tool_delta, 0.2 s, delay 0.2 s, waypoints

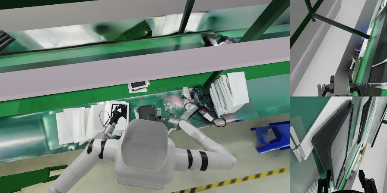R 88 1159 288, -84 40 37, -45 -89 -7, 59. L -142 970 303, 46 -22 86, 43 90 0, 30. Camera 1210, 1 93 36, 100 -2 0

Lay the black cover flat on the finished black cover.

R488507458514500490501 L500500501500500500499
